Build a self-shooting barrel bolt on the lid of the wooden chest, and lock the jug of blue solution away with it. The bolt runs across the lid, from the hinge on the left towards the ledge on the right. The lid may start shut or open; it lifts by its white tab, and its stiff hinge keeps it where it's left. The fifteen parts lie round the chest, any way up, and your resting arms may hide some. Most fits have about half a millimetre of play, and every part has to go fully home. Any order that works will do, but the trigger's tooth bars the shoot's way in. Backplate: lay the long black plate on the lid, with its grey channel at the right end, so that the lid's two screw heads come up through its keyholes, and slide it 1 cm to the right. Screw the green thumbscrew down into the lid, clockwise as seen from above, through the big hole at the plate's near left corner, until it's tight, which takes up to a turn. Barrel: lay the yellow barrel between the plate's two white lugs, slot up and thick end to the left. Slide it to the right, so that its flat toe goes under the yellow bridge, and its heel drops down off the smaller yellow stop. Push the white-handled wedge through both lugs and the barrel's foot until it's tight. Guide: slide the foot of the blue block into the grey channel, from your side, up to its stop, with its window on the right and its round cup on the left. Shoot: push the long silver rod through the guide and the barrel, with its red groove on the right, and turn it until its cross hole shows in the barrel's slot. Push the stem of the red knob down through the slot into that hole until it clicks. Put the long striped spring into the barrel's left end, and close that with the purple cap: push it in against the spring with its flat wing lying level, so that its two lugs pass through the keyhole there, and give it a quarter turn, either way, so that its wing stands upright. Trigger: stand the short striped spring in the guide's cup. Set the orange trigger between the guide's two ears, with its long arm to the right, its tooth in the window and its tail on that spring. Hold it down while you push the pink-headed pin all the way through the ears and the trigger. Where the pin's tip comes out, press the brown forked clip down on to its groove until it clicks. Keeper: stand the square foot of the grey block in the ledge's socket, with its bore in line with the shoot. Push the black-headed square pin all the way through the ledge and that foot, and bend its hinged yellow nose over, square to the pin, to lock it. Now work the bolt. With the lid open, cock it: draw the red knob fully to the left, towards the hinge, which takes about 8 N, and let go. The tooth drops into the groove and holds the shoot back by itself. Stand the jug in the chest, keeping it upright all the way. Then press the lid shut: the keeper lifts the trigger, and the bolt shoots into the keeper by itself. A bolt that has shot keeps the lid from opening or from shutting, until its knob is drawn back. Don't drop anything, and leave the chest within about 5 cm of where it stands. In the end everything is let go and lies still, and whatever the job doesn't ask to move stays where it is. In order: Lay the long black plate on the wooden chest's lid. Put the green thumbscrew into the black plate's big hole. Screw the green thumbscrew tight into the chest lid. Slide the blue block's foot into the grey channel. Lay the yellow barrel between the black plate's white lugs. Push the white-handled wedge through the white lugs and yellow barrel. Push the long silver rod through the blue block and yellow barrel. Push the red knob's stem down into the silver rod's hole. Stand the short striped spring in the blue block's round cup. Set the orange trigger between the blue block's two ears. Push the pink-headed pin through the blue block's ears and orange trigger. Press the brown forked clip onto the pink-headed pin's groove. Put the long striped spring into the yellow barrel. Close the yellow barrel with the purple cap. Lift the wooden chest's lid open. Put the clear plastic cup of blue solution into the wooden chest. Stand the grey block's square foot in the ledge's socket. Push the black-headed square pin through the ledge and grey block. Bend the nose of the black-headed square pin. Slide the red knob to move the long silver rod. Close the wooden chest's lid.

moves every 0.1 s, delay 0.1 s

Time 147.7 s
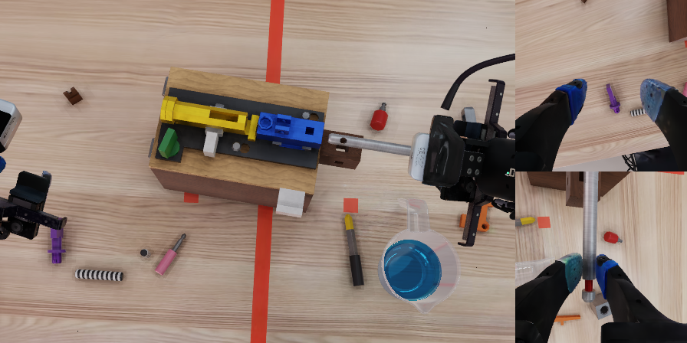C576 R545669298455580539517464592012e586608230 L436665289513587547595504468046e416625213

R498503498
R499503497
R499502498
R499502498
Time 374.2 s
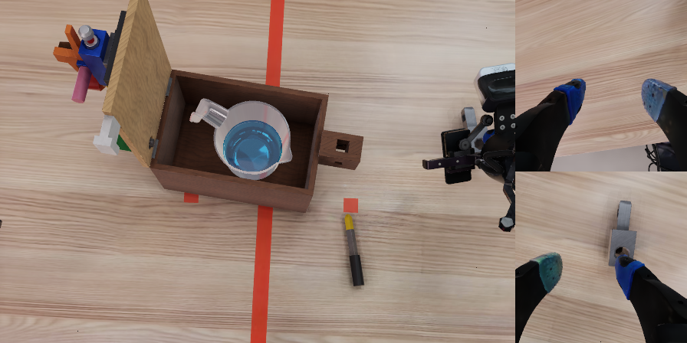C576 R565689306492589544599502515045e578620234 L421660288505587549594513469049e404587219

R514508493502503500500
R514508492501502500500
R511506494502502500500
R510506495
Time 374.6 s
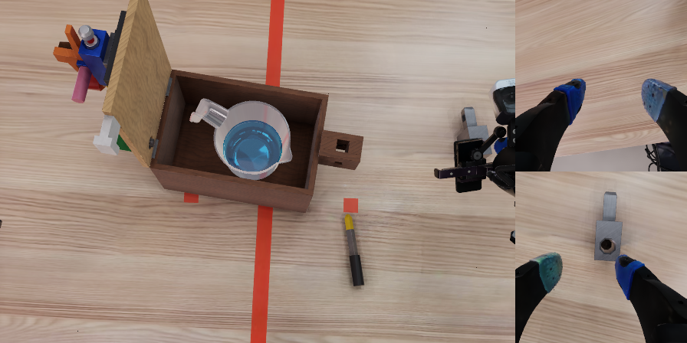C576 R570691304493587548599502512045e578620232 L421660288505587549594513469049e404587219

R508505495500502500500
R508504496501502500500
R508504496
R507505496501502499500
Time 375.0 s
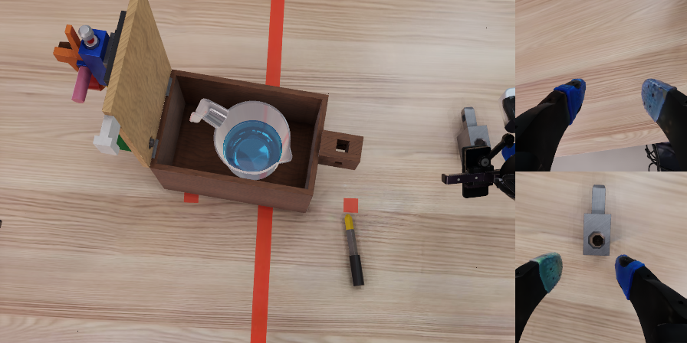C576 R573693302494587549599501510045e579620230 L421660288505587549594513469049e404587219

R504503498
R502502498
hold
hold
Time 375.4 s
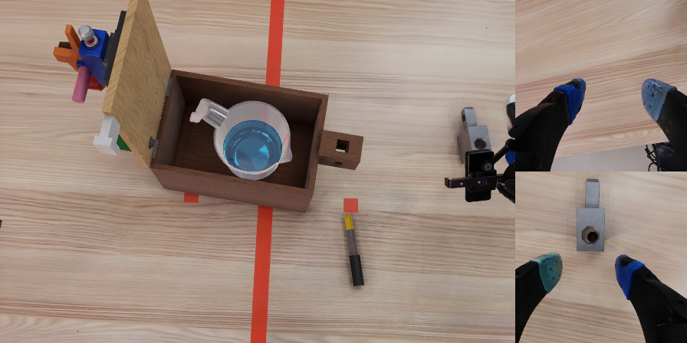C576 R573693302495586550600501509045e578621230 L421660288505587549594513469049e404587219

R500507503
R499513507
R494517510
R491516513
R492517513
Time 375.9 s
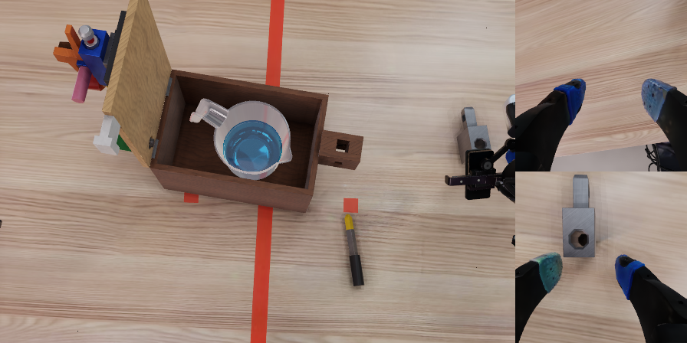C576 R575699304496587550600500507045e575623233 L421660288505587549594513469049e404587219

R493517512
R493509509
R493502505
R495499504500498501460
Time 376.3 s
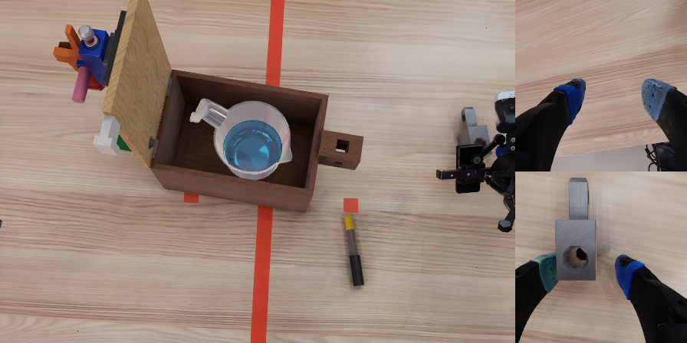C576 R574704307496587550600501507045e570626238 L421660288505587549594513469049e404587219

R497500502500499500460
R497500502500499500469
R497500501500499500474
R497500501500499500474
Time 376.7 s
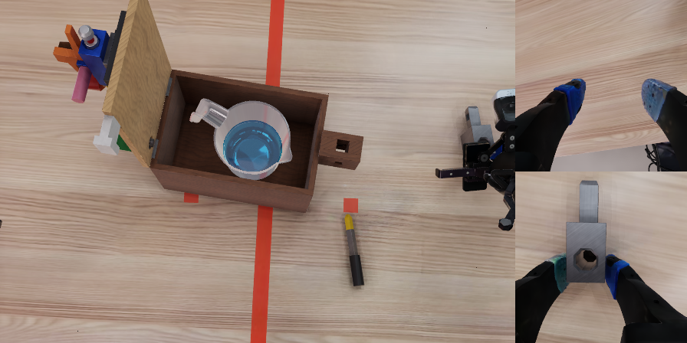C576 R574704307495587550600501508026e570626238 L421660288505587549594513469049e404587219

R497500501500499500475
R498493500
R499485499500501501490
R504480500
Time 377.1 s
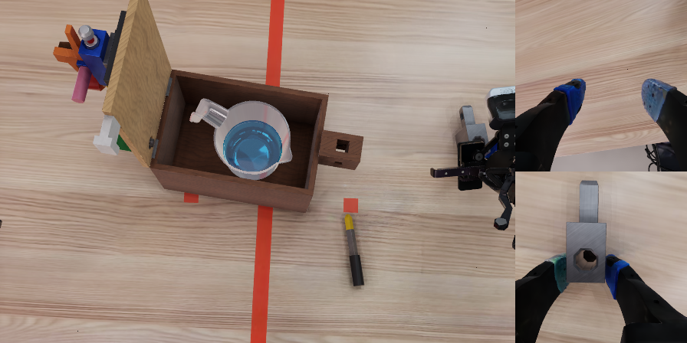C576 R571701307494587549599502510026e571625237 L421660288505587549594513469049e404587219

R509478501
R508487499
R506494500
R505498499
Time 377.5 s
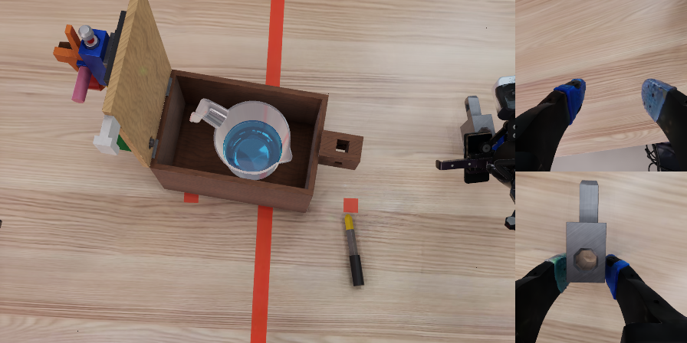C576 R572696308494587550600501509026e574623236 L421660288505587549594513469049e404587219

R504499499
R505499499
R505499499
R504499500
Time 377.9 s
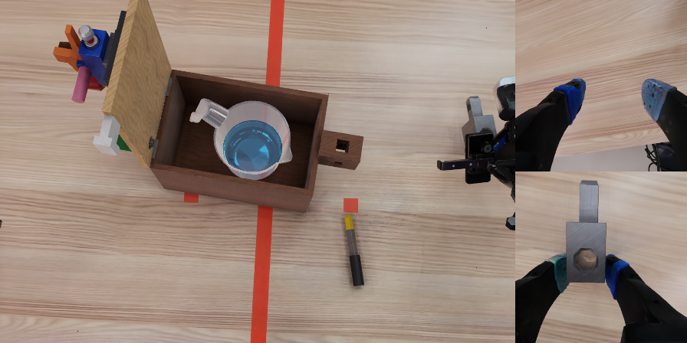C576 R573696308495587549600501509026e575623235 L421660288505587549594513469049e404587219

hold
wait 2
R491498492503498504490 L515503500501501497500
R480497484506496508490 L530506500503502493500
R477499477505494509490 L540509498503504490500
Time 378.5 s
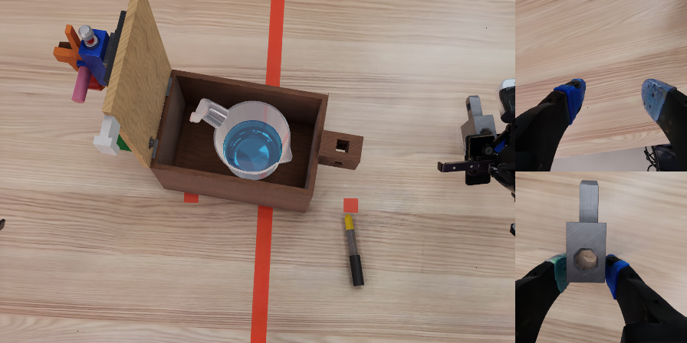C576 R569694306488583554599507511026e576622232 L425660289508585552594510469049e404588220

R477498474505494509490 L540510496502503490500
R475495474506495510490 L540508495503502490500
R475495475505495509490 L538507495503503490500
R475497474504494509490 L538506494502503490500
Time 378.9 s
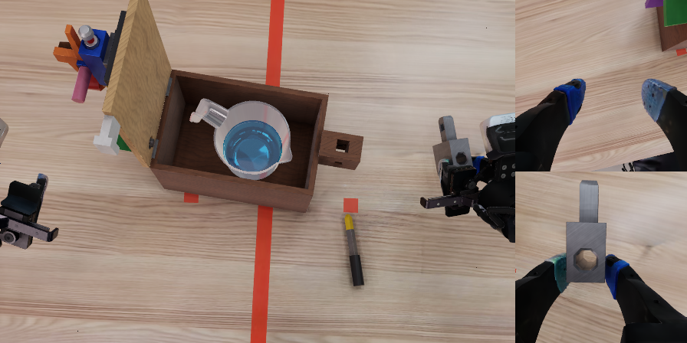C576 R559693297475576560597518519026e580621224 L440663288521580556594499465049e404591222

R473496475505494510490 L538505494503502489500
R474496475505495509490 L539504494504502489500
R472495474505495510490 L538504492503501489494
R470494474506495511490 L540503492502501488494
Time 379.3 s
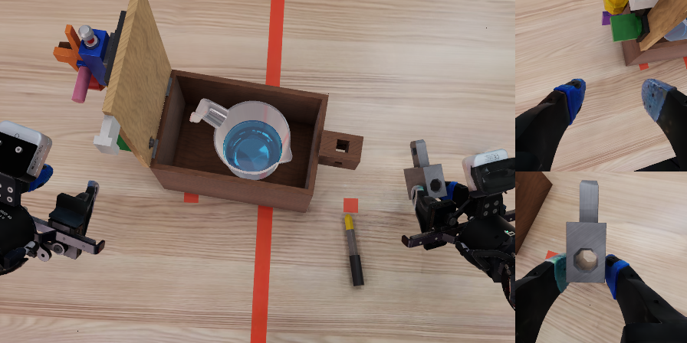C576 R548690290461565565592528527026e582620218 L454663287532573561593489464047e405596224

R471495475505495510490 L537503491501501488500
R470494476504495510490 L535502491501501488495e503521500
R467491478505495510490 L534501491501501488500e504523498
R466489479505495510490 L534503488500500487500
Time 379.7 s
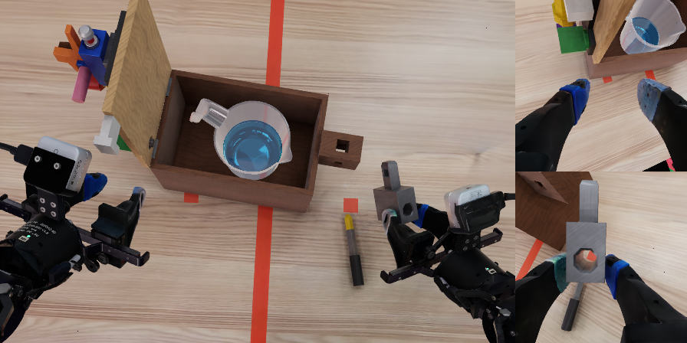C576 R538686282450553569586537535026e582620214 L467662285544563564589476462040e406602226

R464488481505495510490 L532502486500500488500
R462487484505495510490 L531497490502499488500
R461485486505496510490 L531496490501500488500
R474491491503497507490 L521498492500500492500
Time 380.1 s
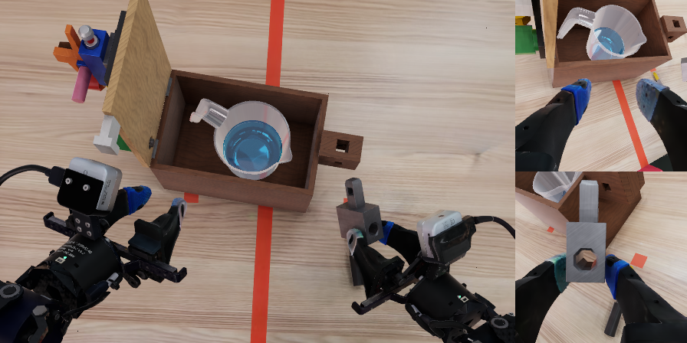C576 R525681277441541569580543543026e581621212 L479662281553555565585462463039e408610226

R474489493503497507490e493509494 L520497493501500492495e506517493
R469484493505497508490e492510493 L523496492502499490495e508521491
R464480493506497509490 L525496490500498489500
R474486494504498507490 L518498491499499492500
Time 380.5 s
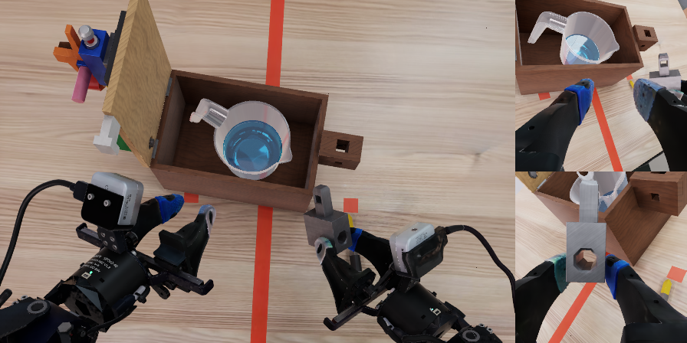C576 R515676275435532569574546548026e579624210 L487661279558547566580453463035e410616224

R479487496503498506490 L515496494501499493500
R481488496503498505490 L514496494501499494500
R480486497504498506490 L514497493500500494500
R483489497503498505490 L511497494500500495500e506511491
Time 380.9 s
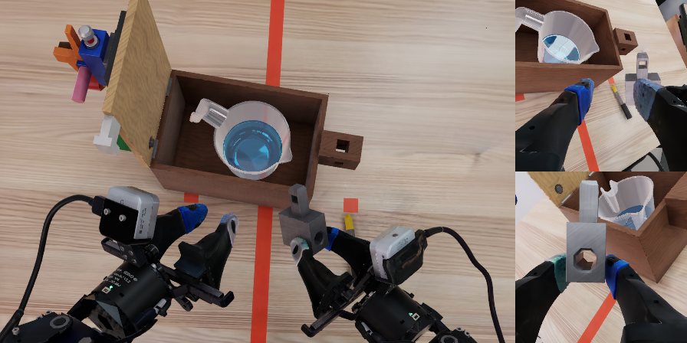C576 R509672275433524570571548552026e577626210 L492659277561541568577448463035e413620223

R486491497502498504490 L509497495500500496500e506510490
R488492497502499504490 L507498496499499497500
R488492498502499503490 L507498496499500497500
R488492498502499503490 L507497498500500497500
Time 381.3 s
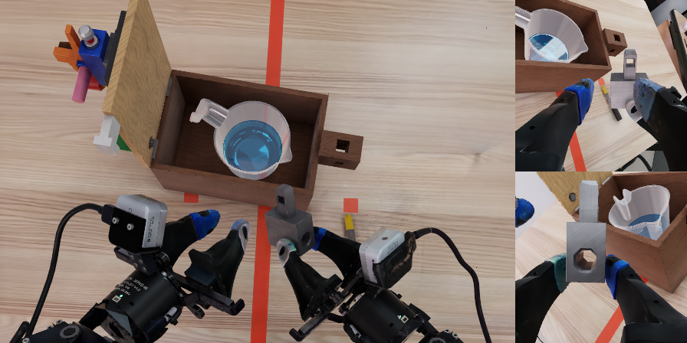C576 R506669274431521570569549554026e576627209 L494658276562539568575445463035e414623221

R488493497502498503490 L506498498500499497500
R489493497502498503490 L506498497500499497500
R492494498501499503490 L504499498
R494496499 L502500498
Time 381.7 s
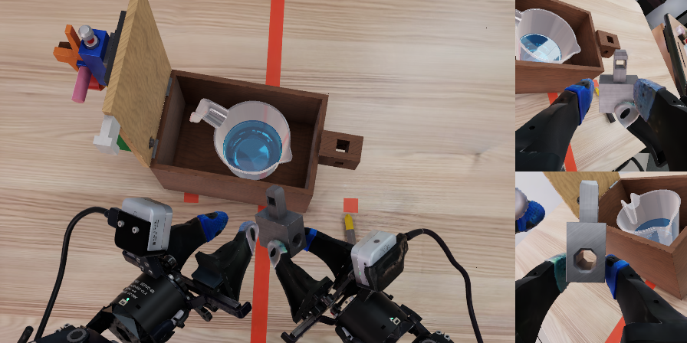C576 R504668274430518569568549555026e575628209 L496657275563536569573442464035e415624220

R495497499 Le502503495
R495497499 Le502503495
R496497499
R496497499 L502500499
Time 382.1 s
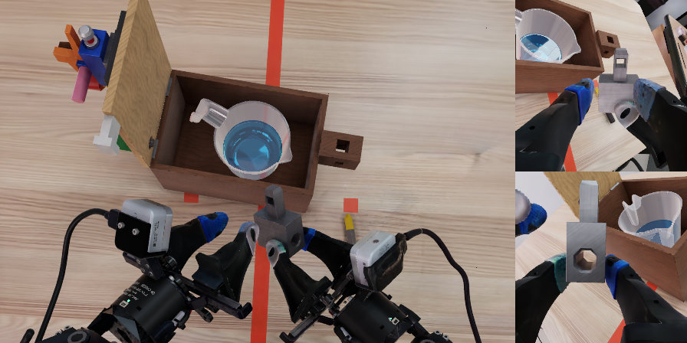C576 R503668274430518569567549555026e575628209 L496657275562536569574443464035e415625219

R497498499
R497499499
hold
hold
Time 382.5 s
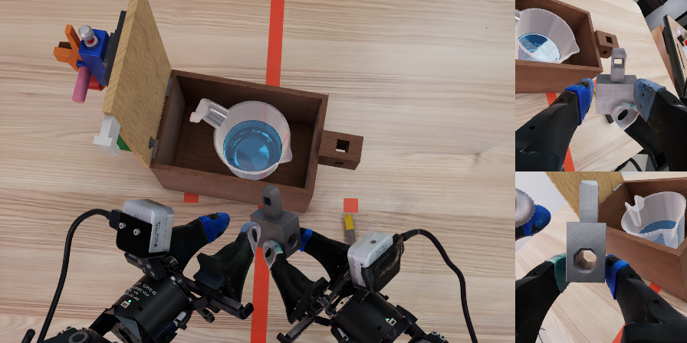C576 R503667273430517569567550555026e575628209 L496657275563536569573442464035e416625219

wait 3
L505502505501501500495
L509505510501501501495
L507503509
L508500509
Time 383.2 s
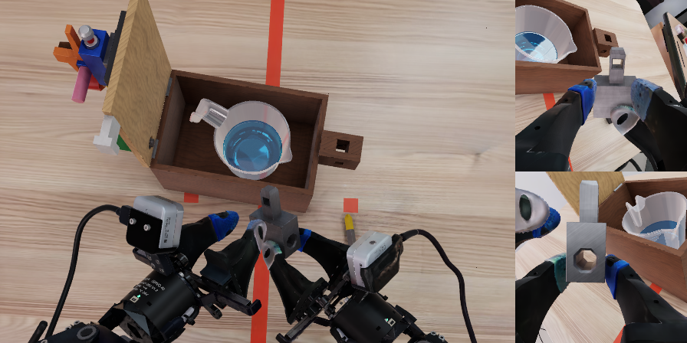C576 R503667273430517569567550556026e575628209 L499658276563536568573442463031e418627220

L508502508
L508502508500501499500
L505501506
L504501506
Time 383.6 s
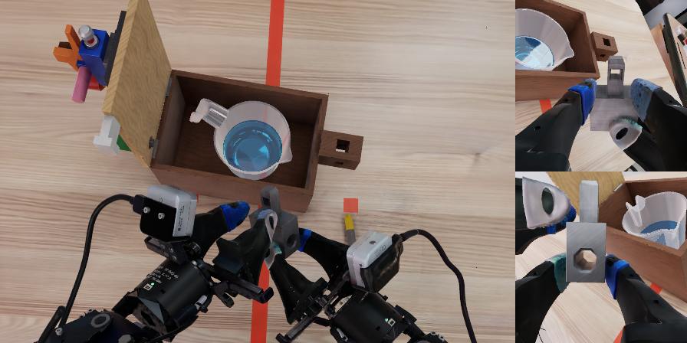C576 R503667273430517569567550556026e575628209 L501659279564536568573442463031e420630222

L505501506
L506501506
L506501506e508507500
L505502506e507506500
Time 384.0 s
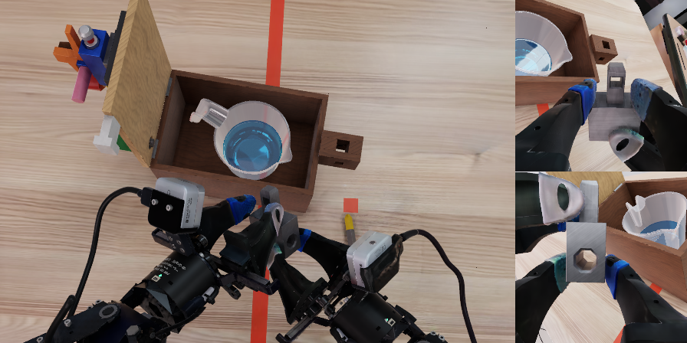C576 R503667273430517569567550556026e575628209 L503660281564536568572442462031e422632222

L502501504501500500470
L501501501500500500470
L500500500500500500484
L500500500500500500487
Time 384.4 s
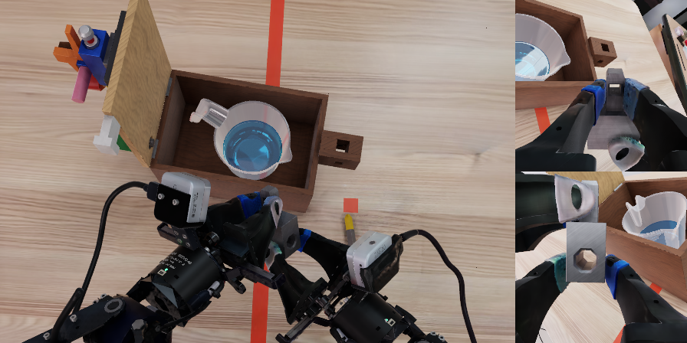C576 R503667273430517569567550556026e575628209 L504660281564536568572442462014e423633222

L500500500500500500487
L500500500500500500487
L500499501
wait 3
R500500500500500500514
R500500500500500500511
R501500501500500500508
hold
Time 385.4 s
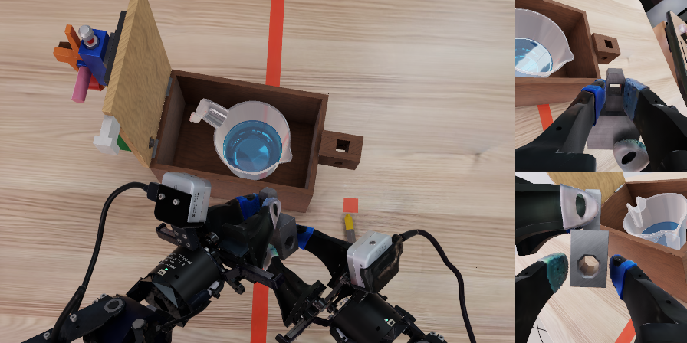C576 R502667273429516569566550556036e575628209 L504662281563538567573443463014e423633222

R501502500
R501502500
R507500495
R512499491
R514500488
R509501491
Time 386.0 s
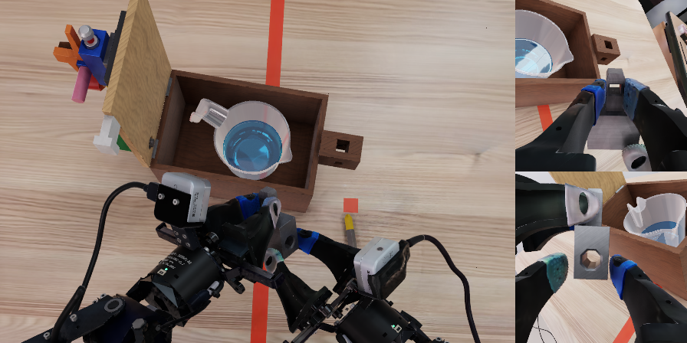C576 R505666271429516569566550556036e576626208 L504661281564537568573443463014e423633222

R507500493
R507499494
R508500494
R508500494
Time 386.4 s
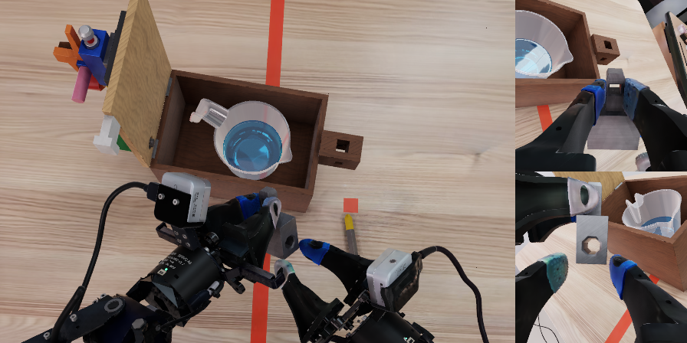C576 R507666269429516569566550556036e578624207 L504661281564537568573443463014e423633222

R507499494
R507499494
R505500496
R503501497
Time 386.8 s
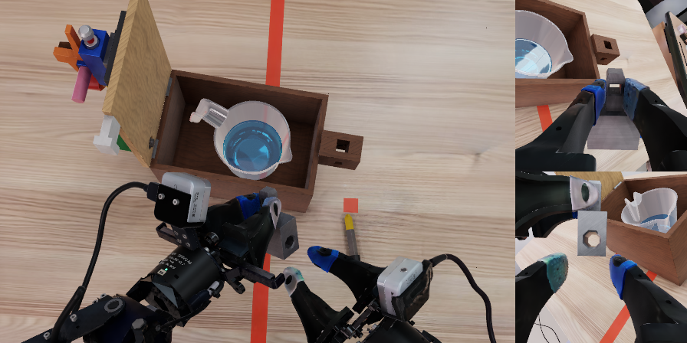C576 R509666267430516569566550556036e579622207 L504661281564537568573443463014e423633222

R502500498
R502500499
hold
hold
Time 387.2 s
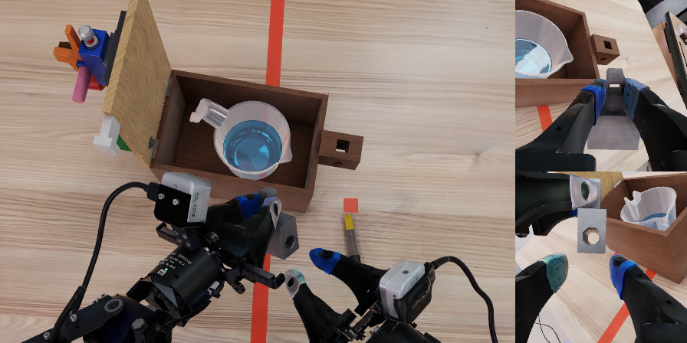C576 R509666267429517569566550556036e580622207 L504661281564537568573443463014e423633222

hold
hold
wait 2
R504499497507499496500 L500500506495497496490
R507498495514498493500 L500500512490494492490
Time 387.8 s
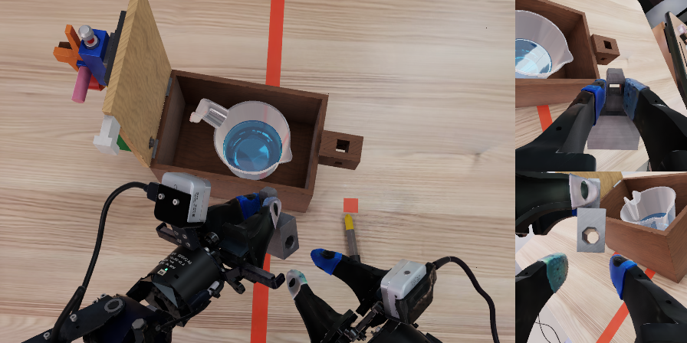C576 R509664266429514569566547559036e580621206 L504661282564538567572440465014e424633222

R509500494516498491500 L499499510488494490490
R510501495516498491500 L499499505488495489490
R508501497517497492500 L500503501488495488490e512509482
R507502500517497492500 L502507500488495488490e516512479
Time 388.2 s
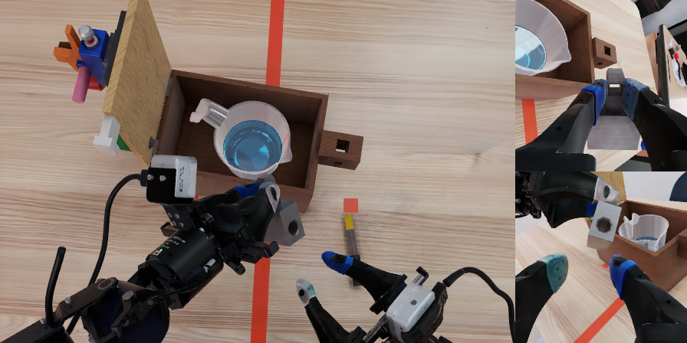C576 R513663264427505568568522570036e580621206 L504660285565538566564425481014e426635221

R506502502517499492506 L502512500487495487490
R504501504518499493506 L502514502486497488490
R502502505518499493507 L497512504487497488490
R502502507518499492500 L494508504489497487490e519509481
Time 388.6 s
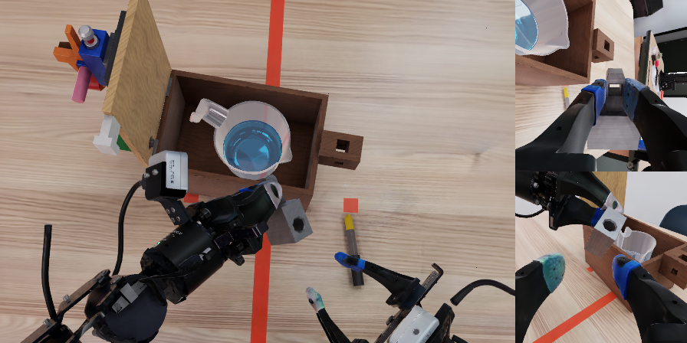C576 R515663264425497567567496574043e579622206 L504664286568539562550414498014e431638215

R500501506518499492506 L491505499489497487490e526510472
R500501506518499492500 L490504494487498486490
R499501505517499493506 L497501488487498487490
R499501505515499494500 L503500485488499489490
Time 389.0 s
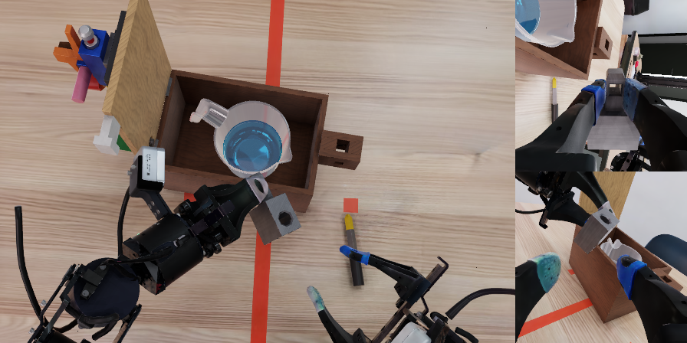C576 R516664265423491563562470572050e577625208 L501665285573536559535407513014e438641208

R499500505511499496500 L507498486491501491490
R499500505513500495500 L503499494495499495490
R498501504517499493500 L501500497e517502492
R498502504518499492507 L501500498e519503492
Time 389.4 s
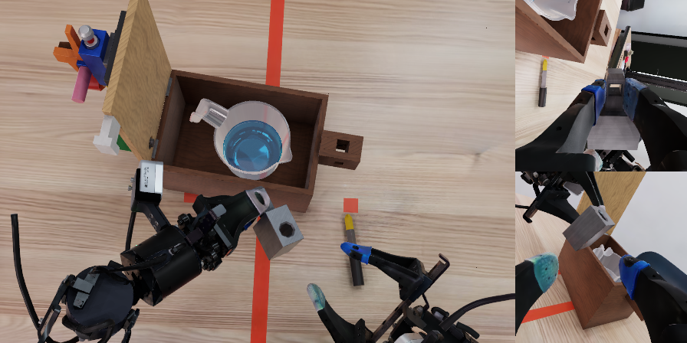C576 R516664265420486559557451566052e576627209 L502664282576535555529406520014e444641203

R498501505518499492507
R497501505518499493508 L502499499
R497501505518499493505 L501500498
R496500505518499492505 L501500498e518502495
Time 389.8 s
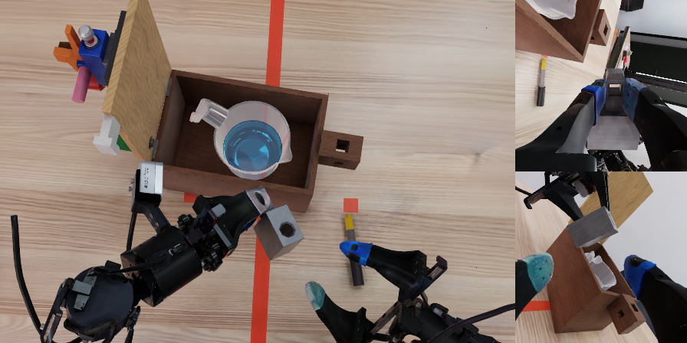C576 R515665266417482553548430553062e573630211 L502664282575535556528406521014e448642201

R495500506518500491500 Le521502495
R494499506517500491500e491508498 L501499502
R494499506517500492500e490508496
R496497507517501493500
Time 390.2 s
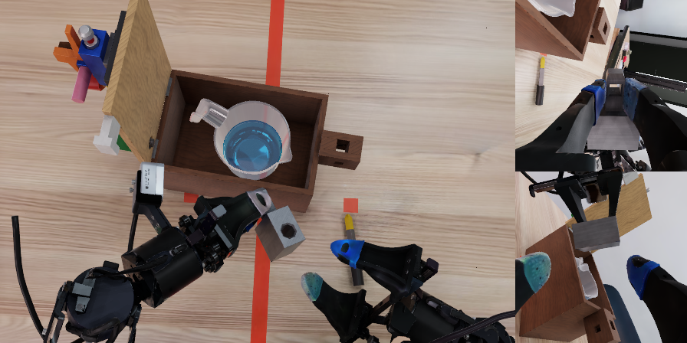C576 R514664268413481546536413532065e572631212 L502664281576534556527406521014e451642200

R495497505516500492500
R497497505510501495500
R499497504504501499500e496503497 Le508500499
R499498503e496503496 Le507500499
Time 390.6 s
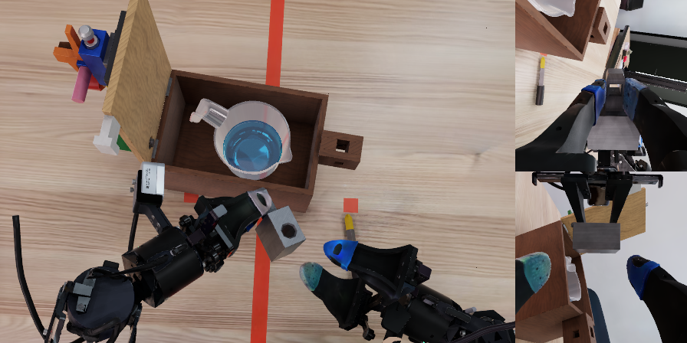C576 R513664268412483543528406520065e570632212 L503664281576535555528406521014e452642200

R499499502
R497500499
R498500499
hold
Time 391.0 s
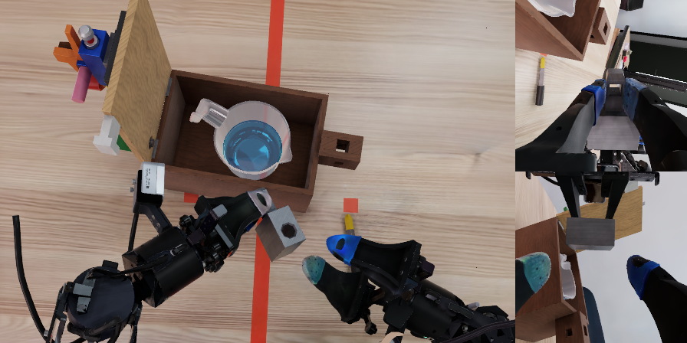C576 R513663269412482544529406519065e570633212 L503664281576535555528406521014e454643200

hold
hold
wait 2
R493499503
R487497506499499499500
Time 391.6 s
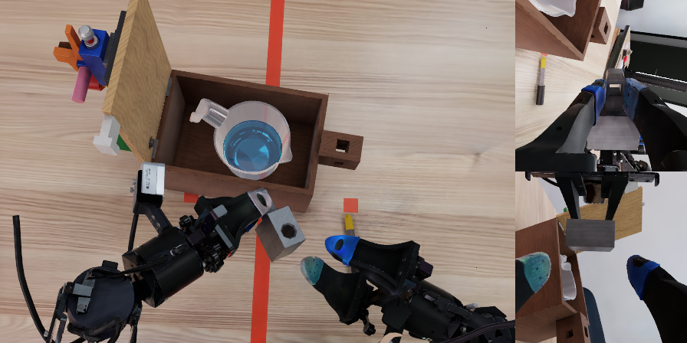C576 R512663269412482545529406519065e569633212 L503664281576535555528406521014e454643200

R489496504
R491495505500499500494e491506495
R491497505500499500494e489508494
R491495506
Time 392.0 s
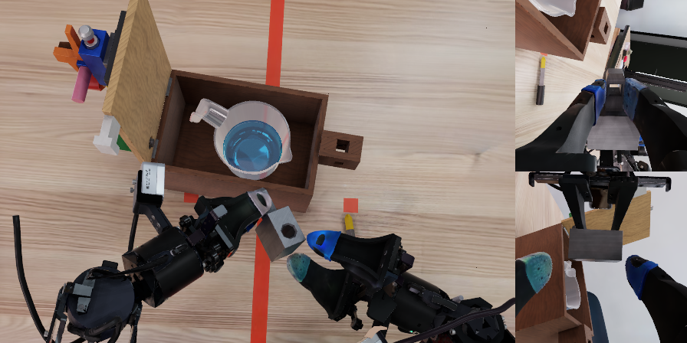C576 R508662271412483544528406521060e568634211 L503664281576535555528406521014e454643200

R493498502
R495498502
R494498504
R493497504e491506496
